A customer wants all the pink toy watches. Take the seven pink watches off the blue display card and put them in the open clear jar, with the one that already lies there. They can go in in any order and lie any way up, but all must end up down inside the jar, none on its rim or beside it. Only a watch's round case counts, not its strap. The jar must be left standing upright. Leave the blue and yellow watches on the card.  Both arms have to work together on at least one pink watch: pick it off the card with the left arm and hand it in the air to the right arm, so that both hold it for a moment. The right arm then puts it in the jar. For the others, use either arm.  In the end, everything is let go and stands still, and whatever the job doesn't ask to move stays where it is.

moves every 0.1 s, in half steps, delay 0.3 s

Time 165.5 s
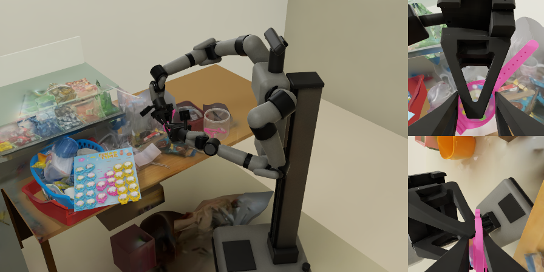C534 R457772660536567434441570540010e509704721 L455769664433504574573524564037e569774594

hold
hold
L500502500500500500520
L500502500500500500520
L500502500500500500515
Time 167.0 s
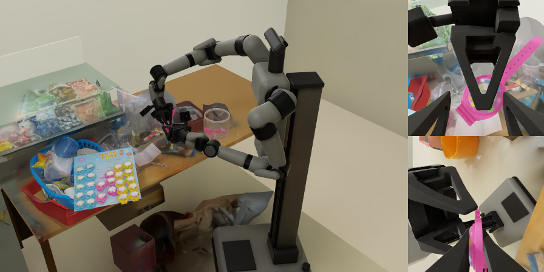C534 R457771662537565434443572539010e510703722 L454770662433503574573525564055e569774593

R582518601526494517491 L400484396481488468500
R590522607530494519491 L396476397481486466500
R594520610532492521491 L397480401480486462500
R592520610532492523491 L397486399478486460500
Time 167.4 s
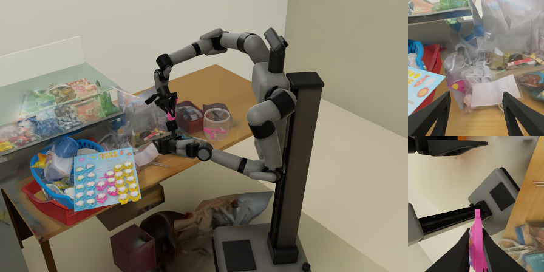C534 R463766677533575443435562544010e519693729 L442776643432524569573517566055e562773589

R588516609534492525491 L396488397478488462500
R585512611535492528491 L394488395475486463500
R588514607534492525491 L398500410479488468500
R590514605532492525491 L405506428484490474500
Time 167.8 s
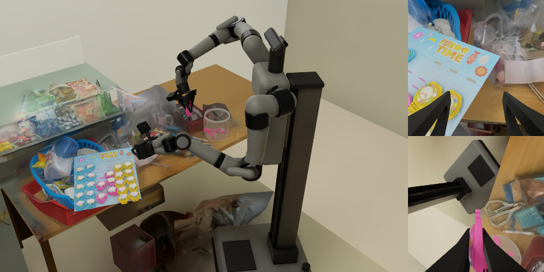C534 R482772697525589462425543550010e538681737 L422774623437552557570507571055e538764583

R586514603530492523491 L424522458488492481500
R587514599526494521491 L441530482491494487500
R567522579521496516491 L462524500495498491500
R555534558515498512491 L476514500496498496500
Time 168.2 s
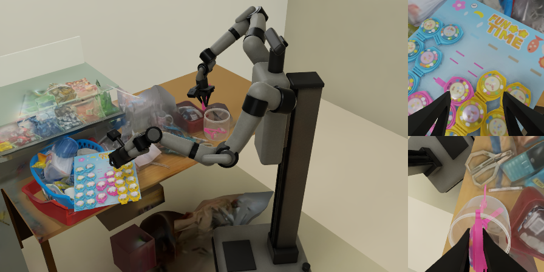C534 R501776718512598484416518551010e558670736 L403777605446572544565502576055e516746581

R525534527509496507491 L486502497
R515532510 L494498497
R502516502 L499502494
R500508498 L499504492
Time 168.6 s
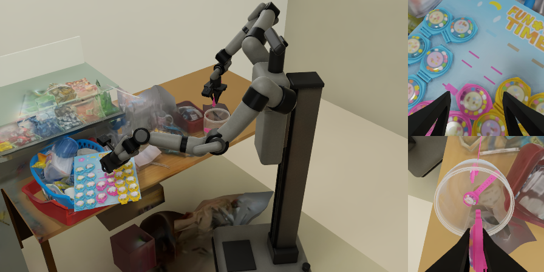C534 R512781732501600498413502550010e569664733 L396782605451576541564500577055e508736585

R502504496 L499504492
R502504496 L499504492
R502504496 L500500496
R502504496
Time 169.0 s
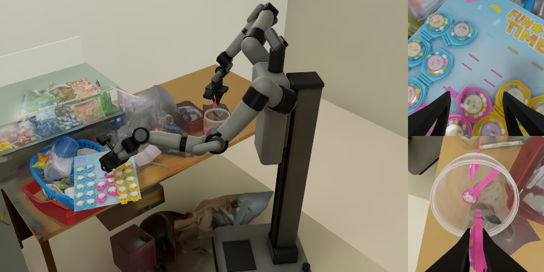C534 R513783733501600500413501549010e567665733 L396782605450576541564500577055e507736586

hold
L500504498
hold
hold
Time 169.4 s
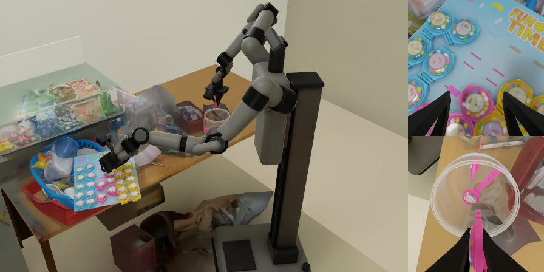C534 R513784733501600500413501549010e567665733 L396782605450577541564500577055e507736586

hold
R500514500 L498508498500496500500
R500526500 L494516497
R502562500 L496532500500490500500
R502590496 L500544502500484498500
R507610491 L507540507502490498500
R505614486 L517544510
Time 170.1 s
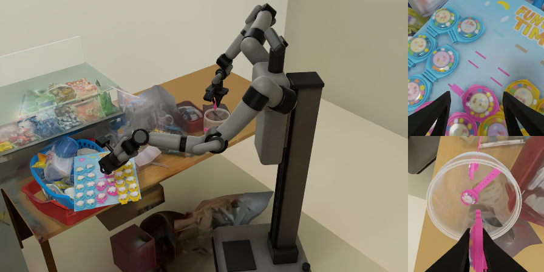C534 R513788734500600501413500549010e564668735 L395784603448577538561501579055e507736587

R507600487 L516534504
R509582487 L510520503
R503552488 L508516503
R499534494 L508516501
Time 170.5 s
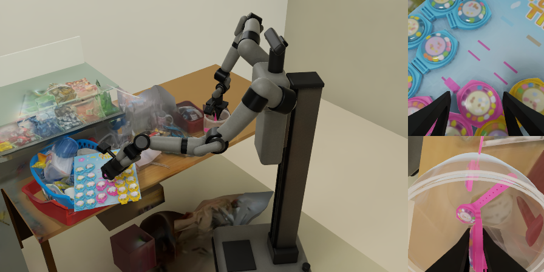C534 R514808734501600501413500549010e551680739 L396791604447577536556501583055e508738589

R492514497500502504514 L508512503500500500472
R492504499500502504511 L508512503500500498472
R492498499500500502509 L508516499500500498483
R494498499 L504510496500500498491
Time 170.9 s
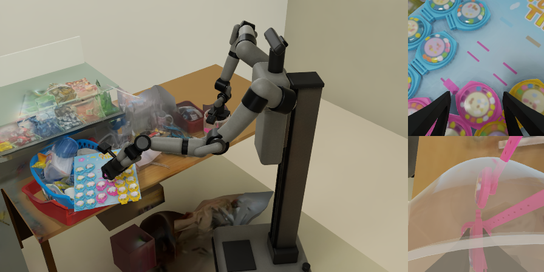C534 R517819732501600500413501549010e545688740 L396791604446576536556501583049e508739589

R494498501 L506510497500500498491
R494498501 L506510497500500498491
R483494506 L504510496
R475492512 L504508496
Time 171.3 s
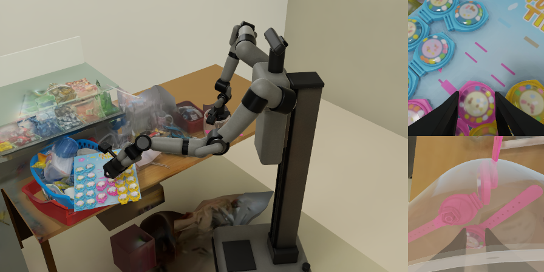C534 R516819732501600500413500549019e545689740 L396791605445576536557502582037e509740589

R483480510 L498498498
R492470503 L492488497
R498434502 L488464501
R503408506 L485440505
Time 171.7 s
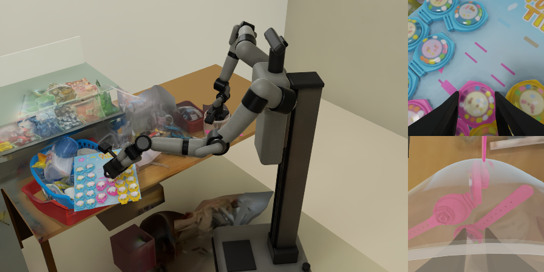C534 R514818733501600500413501549019e545688740 L396791605445576536557502582037e509739589

R501382508502502500519 L492432535503504508490
R494370503502502500519 L496428564504508517490
R470382479494504495511 L508436599512510523490
R450402457487508491500 L523450615514510523490
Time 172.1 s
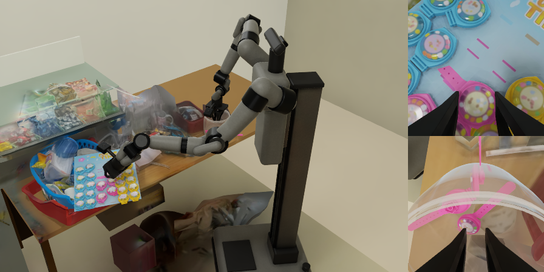C534 R513805731501600498413501549023e551679739 L396788604447578535556500583037e508739589

R421432426477508486500 L540452621515512528490
R411454405472508481500 L550444622517516532490
R406470396468506479500 L570454605519516534490
R408472398466508477500 L583466591519514534490
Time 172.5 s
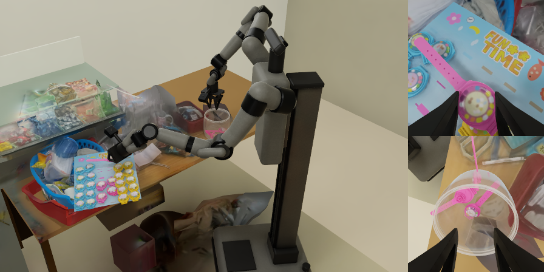C534 R506784725506600492415509552037e560670736 L399779621440568542561505579037e515748591

R408472398464510476500 L599480574517514534490
R408474394464510476500 L606486567517516534490
R412474395464508474500 L609486561517514532490
R416476393464508474500 L609486561517512530490
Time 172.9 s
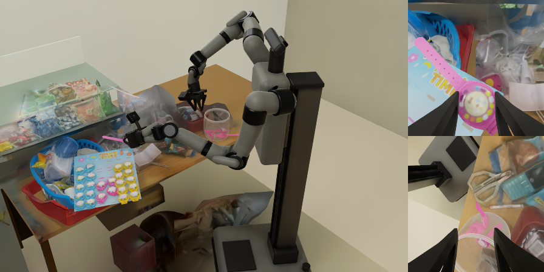C534 R487777707519593470422533553037e544678738 L415772642432547556568511573037e531762594

R418476395468508477500 L605482559515512528490
R418476395470508477500 L599482552511510527490
R430480411476504484500 L578482540508506521490
R443484428483502488500 L563482532506504517490
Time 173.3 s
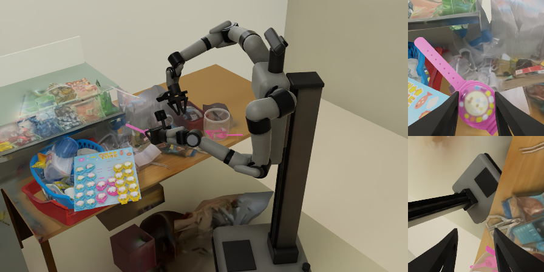C534 R468771688529580448432556548037e526689733 L437772655431526568572518567037e552772593

R465490452491502491500 L536478518505502515490
R475492471494502495500 L521474510503502510490
R489492485 L506478503501500506490
R496494498 L498474500501498506490
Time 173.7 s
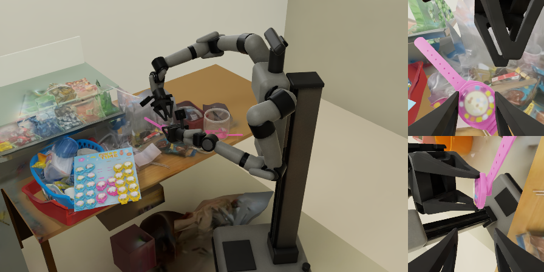C534 R455767672535568435441570541037e512697724 L453772664433515572574522564037e565774591

R500496502 L492476497501498506490
R498496504 L492476497501498506490
R498496504 L494476497501500506490
R500496502 L492476497501500506490
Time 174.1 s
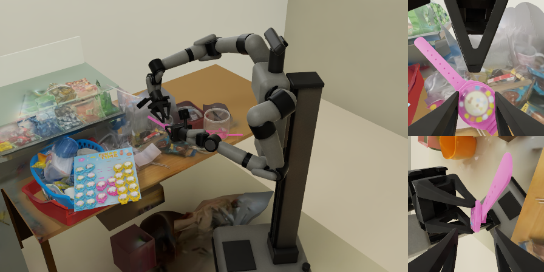C534 R453767669536566434442572539037e509699721 L455772665433514573574523563037e567774591

R498496502 L494480497
R498496502 L496488500
L496490500
L498494500
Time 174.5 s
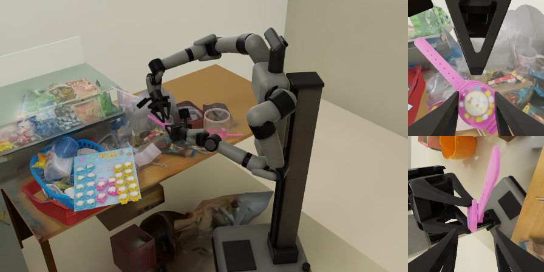C534 R453767669536565434443572540037e509699721 L455771665433513573573523564037e567774591

L498496500
hold
hold
hold
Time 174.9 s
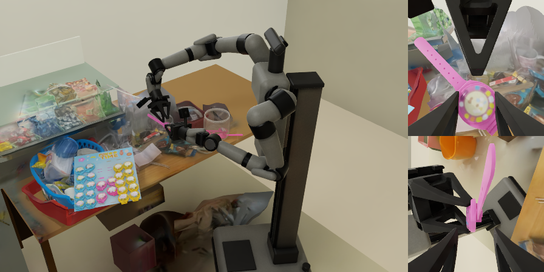C534 R453767669536566434442572539037e509699721 L455770665433513573573524564037e567774591

R507506487
R513512475
R520524458
R527538452
R526538462
R519528474
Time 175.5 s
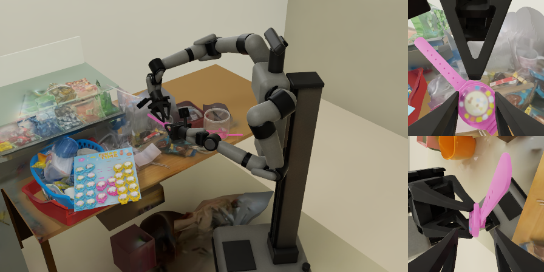C534 R453767666535566434442571540037e509699721 L455770665433512573573524564037e567774591

R507514487500500500463
R505506490500500500463
R503504494500500500477
R503504494500498500491
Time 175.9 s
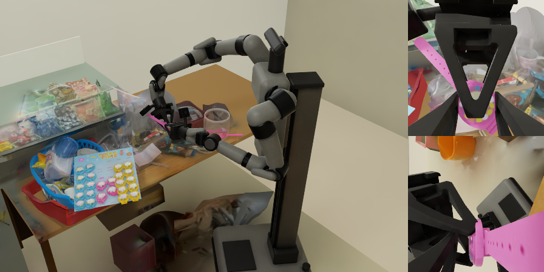C534 R457772661535566434442571540030e509703721 L455770665433512573573524564037e567774591

R503504494500498500491
R503504494498498500491
R503504494
R503504494
R502502496 L500500500500500500515
R502502496 L500500500500500500515
L502500500500500500511
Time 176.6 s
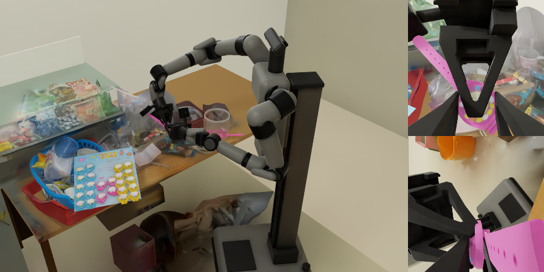C534 R457772661535566434442571540010e509703721 L455770665432512573573525564037e567774591

hold
R500498504
R500498504
hold
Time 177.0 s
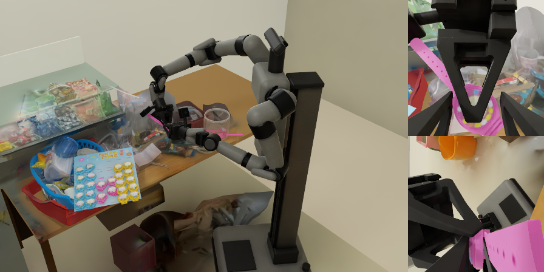C534 R457773660536566434442571539010e509703721 L455770665432512573573525564049e567774590

R495490510 L505510488
R490480519 L510520479
R488470545506500503491 L496528441499492492500
R485458569510500505491 L486532418500486484500
R519474590517500512491 L455516385497474474500
R553496596521498514491 L441506382497468466500
R582516605526496517491 L432494377496462463500
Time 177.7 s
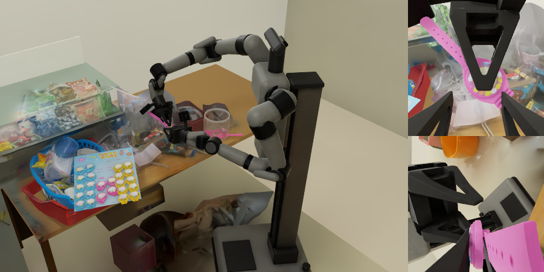C534 R457769664537566435441571538010e510701723 L454772657430514570571523566050e569774589

R585520611530494519491 L426482378498460464500e423496504
R589518611532494521491 L424480376498456460500e401488506
R589518613534494523491 L422482372494454457500
R585514615536494526491 L422480378494454459500
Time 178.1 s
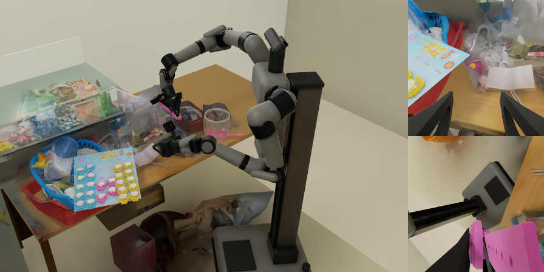C534 R468769681532578447432558545010e523690732 L443776632422536551557509581050e563773589

R585514615536494526491 L424486376494454457500
R585512611534494525491 L424486374494454459500
R585512611534494525491 L422482376494456463500
R584514609532494523491 L424496396495464467500
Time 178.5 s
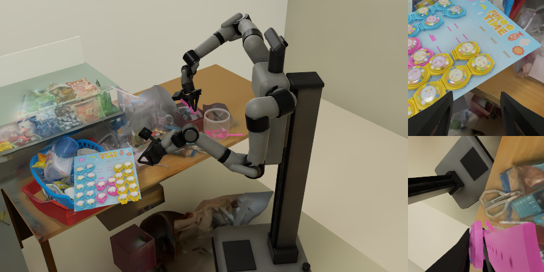C534 R487774702522592467422537550010e543678737 L429775606426562524530498595050e541768590

R584514605528496519491 L424508414495472471500
R566522585523498514491 L434522451496480480500
R550532565517498512491 L444526476497486488500
R527534533509498507491 L462520500499492494500
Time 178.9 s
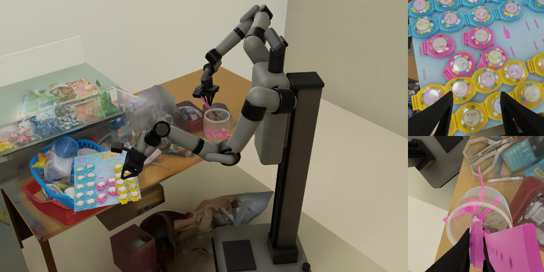C534 R505777722508599489414513550010e562668735 L414776582442581502501498600050e518752592

R514530518506500503491 L478516504500496496500
R501516510 L488504503
R502508504 L494500499
R500504502
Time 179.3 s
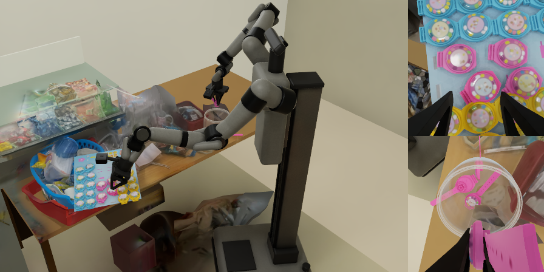C534 R513783732501600498413502550010e569665733 L405782576450586495491500600050e507738596

R500502504
R500502504
R500502504
R500502504
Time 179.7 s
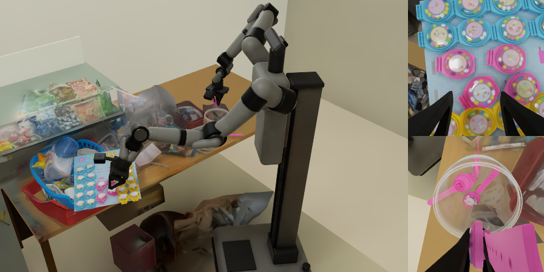C534 R514784732501600499413501549010e568666733 L404782577449586495491500600050e505736596

hold
hold
hold
hold
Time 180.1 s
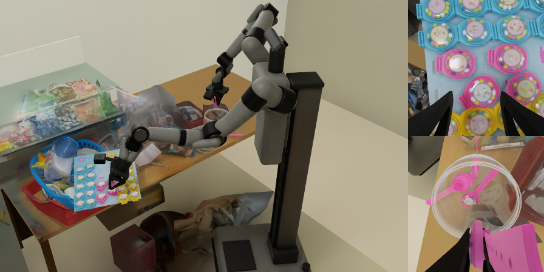C534 R513784732500600499413501549010e567666733 L404782576450586495491500600050e505736597

R500514500 L496506502500496500500
R502526500 L491514505500494500500
R504560498 L491528513500490498500
R503586494 L490536517500486500500
R503608490 L500536516500492500500
R501614486 L509532515
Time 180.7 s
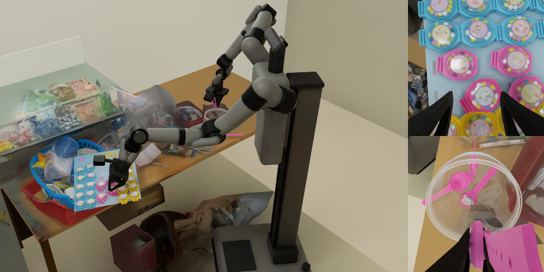C534 R513788734500600501413499549010e564668735 L403785576450586493486501599050e504734598

R497598490 L511530507
R493578491 L512528501
R482550496 L508514503
R486532499 L508514503
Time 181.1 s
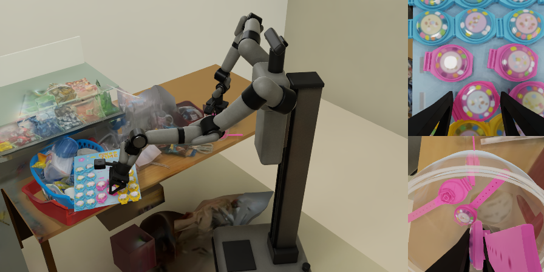C534 R514808734501600501413500549010e551680739 L403790578450586489481502598050e504732601

R492514495498502502514 L508512501502500498477
R490504495498502502511 L506512501502500498477
R490498497498502502509 L508514499500500498487
R490498497 L506510499500500498490
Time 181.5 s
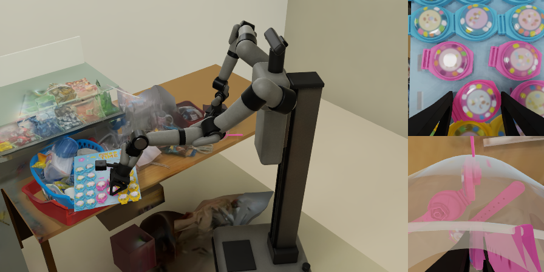C534 R513818734501600500413501549010e544688740 L403791578450586489481501598045e504734602

R494498497 L506512499500500498490
R494498497 L504508498500500498490
R507494493 L506508499
R519492488 L504508500
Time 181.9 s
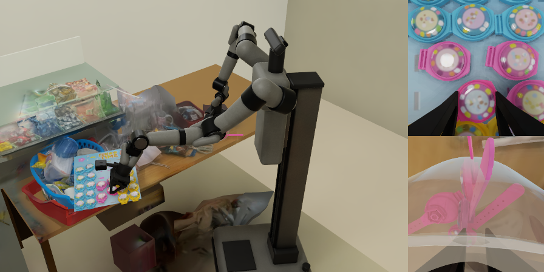C534 R513819734501600500413501549019e544689740 L403791579449586490482501598038e504734602

R515480489 L496494498
R512470501 L490482497
R499436508 L488458503
R497406508 L485434509500502504490
